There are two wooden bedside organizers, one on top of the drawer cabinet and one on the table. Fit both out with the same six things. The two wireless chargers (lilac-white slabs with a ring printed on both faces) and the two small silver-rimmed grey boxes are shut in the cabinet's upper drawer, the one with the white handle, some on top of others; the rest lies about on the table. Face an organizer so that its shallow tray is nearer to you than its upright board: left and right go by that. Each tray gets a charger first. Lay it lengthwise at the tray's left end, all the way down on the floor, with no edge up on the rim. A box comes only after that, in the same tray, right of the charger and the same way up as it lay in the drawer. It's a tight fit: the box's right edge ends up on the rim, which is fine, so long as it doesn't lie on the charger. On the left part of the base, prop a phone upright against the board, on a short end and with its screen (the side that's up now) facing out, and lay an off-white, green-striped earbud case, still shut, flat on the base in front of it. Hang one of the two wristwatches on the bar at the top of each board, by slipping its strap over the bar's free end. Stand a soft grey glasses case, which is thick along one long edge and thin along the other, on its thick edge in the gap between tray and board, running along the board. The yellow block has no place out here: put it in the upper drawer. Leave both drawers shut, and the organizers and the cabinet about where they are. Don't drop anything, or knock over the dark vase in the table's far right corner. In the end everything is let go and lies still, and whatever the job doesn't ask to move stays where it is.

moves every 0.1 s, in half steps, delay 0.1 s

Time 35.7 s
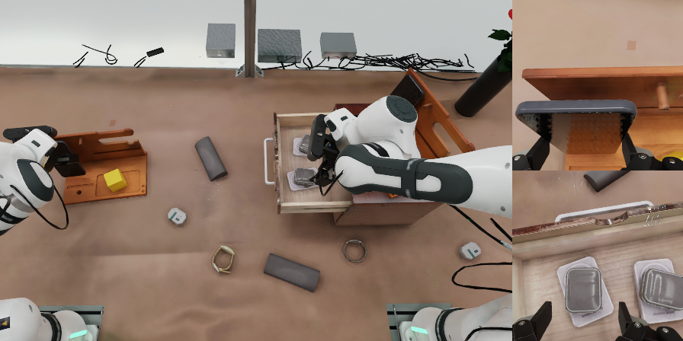C563 R547709356469595510519496598075e622587265 L353726371492587550599500515080e370589270

R498518494494494500500
R500514494494498500500
R502512492
R502512492
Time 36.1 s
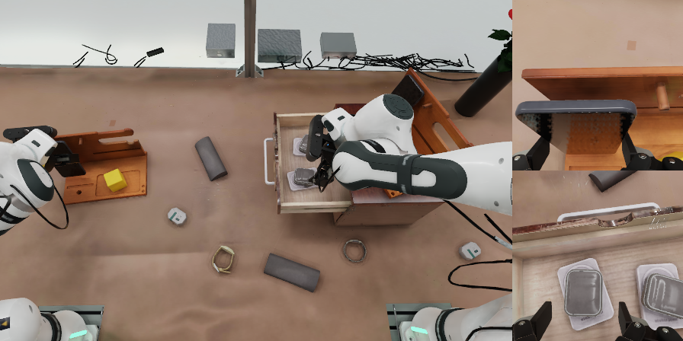C563 R547711356469595508516497599075e621587267 L353726371492587550599500515080e370589270

R502510494
R500508496
R500504498
hold
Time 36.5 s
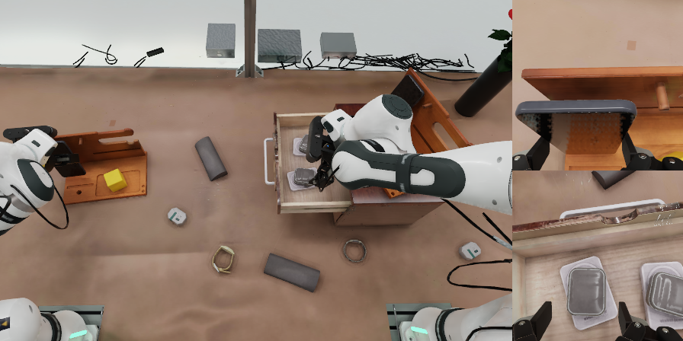C563 R547712355469595506516499599075e620587267 L353726371492587550599500515080e370589270

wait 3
R492518502 L498508510
R482536501 L495516522
R478550503 L495524530
R474558507 L495532534
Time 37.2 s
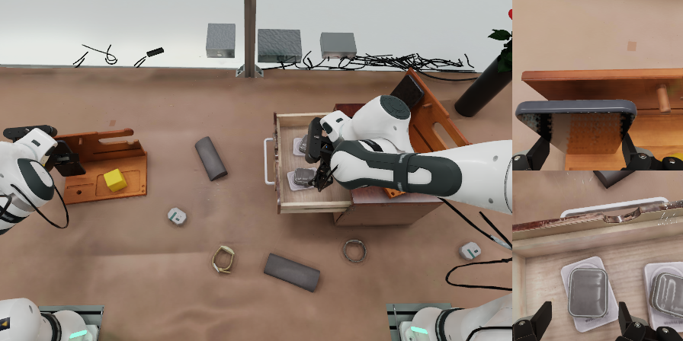C563 R546714355469595505516500599075e619588269 L353726372492586550599500515080e370589271

R476552509 L495534528
R480540509 L497532522
R486522510 L498526514
R490508508 L498518510
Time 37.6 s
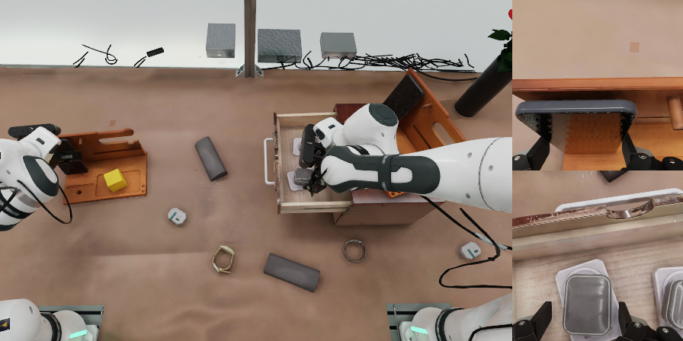C563 R544722355470595504515501599075e616590273 L352731375492587549599500515080e368592277

R492500506504502502460 L500510508
R494496506504502502460 L500504506
R496498502504502502460 L500502504
R498500502502500500460
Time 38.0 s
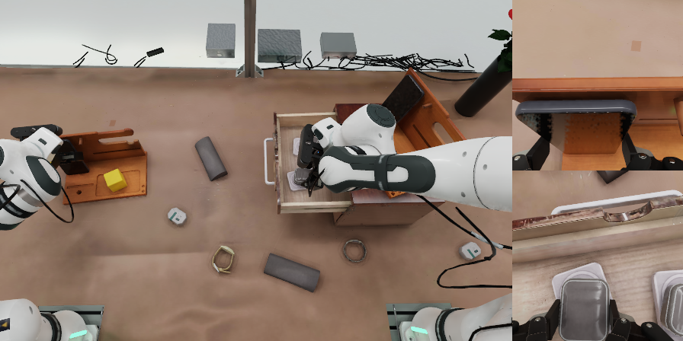C563 R543722356469595505516500599054e615591274 L352732376492587549599500516080e367593279

R502502500502500500460
R504502498500500500460
R506502498500500500460
R506502498
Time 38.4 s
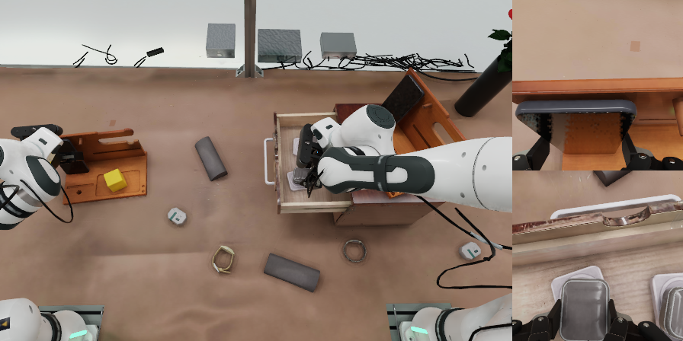C563 R542722356469595506516499599052e615591274 L352732376492587550599501514080e367593279

R506502498
R504502498
hold
hold
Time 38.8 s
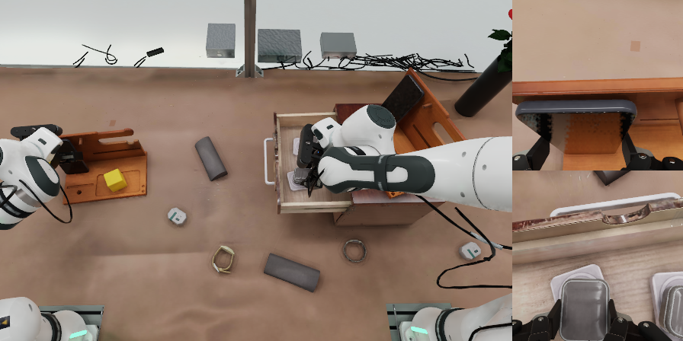C563 R542722356469595506516499599052e615591274 L352732376492586550599501514080e366593279

hold
R506490496 L502500500498498500514
R508478496 L502500500498500500509
R512448494500496500490 L502500500498500500509
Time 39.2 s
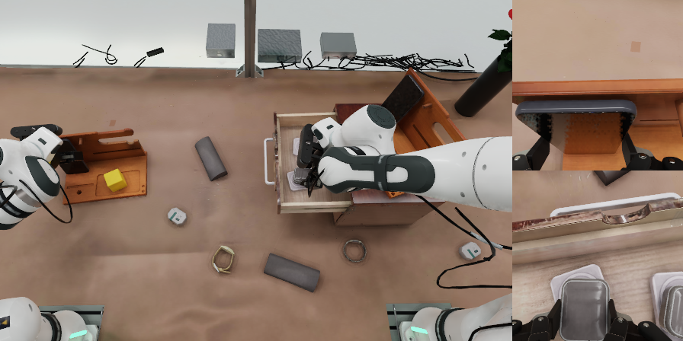C563 R542722356469595506516499599052e615590274 L352732376492586550599501515084e366593279

R514418494500492500490 L502500498498500500505
R514416492500490500490 L500502496
R498404490498478498490 L502500492
R482400489498466498490 L502496492
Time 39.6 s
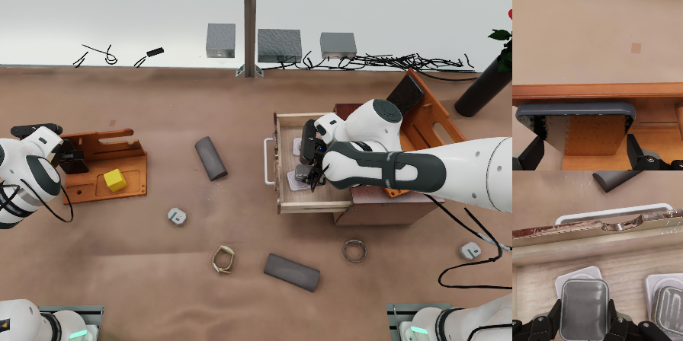C563 R543715356467594505513499599052e617589271 L352732377492586550599501515088e367593279

R478418493498468496490 L502492492
R464426495498464496490 L505468478
R456436493498462496490 L507444464
R446446488498460496490 L509444466
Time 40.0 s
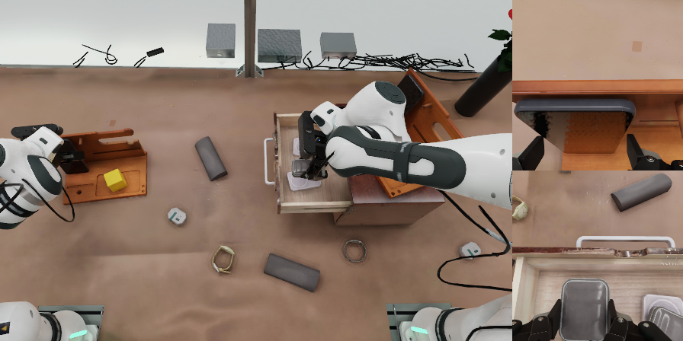C563 R538705354465594499497500600052e619588268 L352732376491587549599501516088e368592279

R438454488500460494490 L511450468500506498500
R434472488500460494490 L511464468
R430486488498460494490 L505480470
R428502490498460494490 L501486472
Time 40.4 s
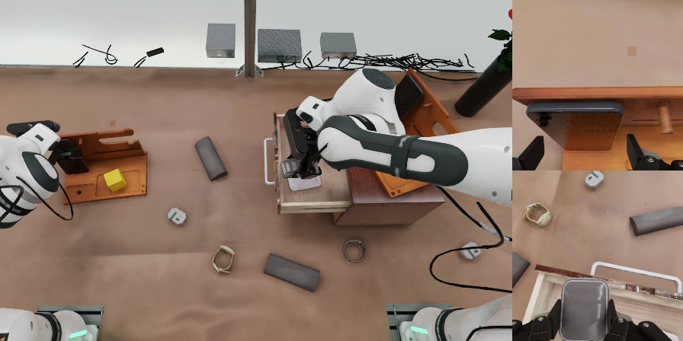C563 R529698350465593493478499598052e618588268 L353727375492586550599500516088e371590274

R428512492498460492490 L499490474
R428520492498460492490 L499488478
R430524492498460492490 L498488486
R432530492500460492490 L500490492
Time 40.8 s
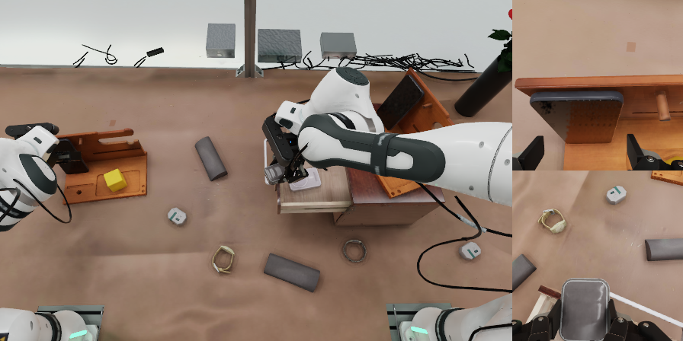C563 R518699346466593486459499591052e613591273 L353726372493587549599500514088e371589271

R436534494500462494490 L500494498
R438538494500462494490
R442542494500462492490 L502504504
R446546496500460492490 L500504504
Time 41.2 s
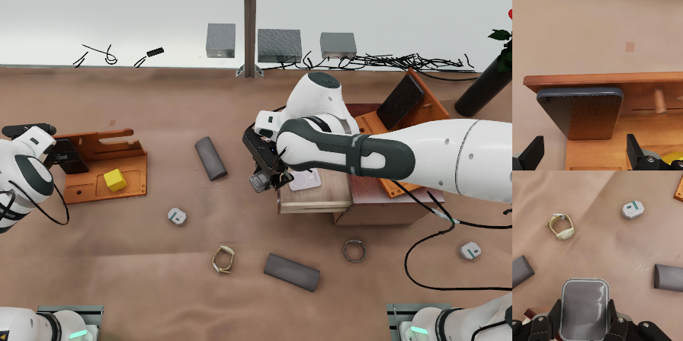C563 R508705343469593479443499582052e607595279 L353725371493587549599500514088e371588269

R446550496500460492490 L500504504
R448554498500460492490 L500504504
R452558501500460492490 L500504504
R454560501500462494490 L500504504
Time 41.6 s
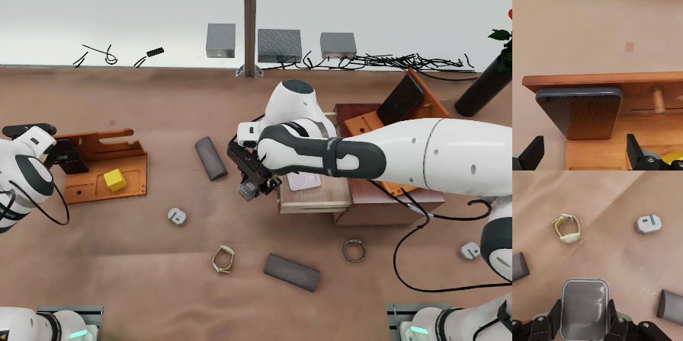C563 R500712340473593474428499570052e600601285 L353725371493587549599500513088e371588269

R458564503500462494490 L500504504
R462566505502462492490 L500504504
R466568505502460492490 L500504504
R468570507502460492490 L500504504
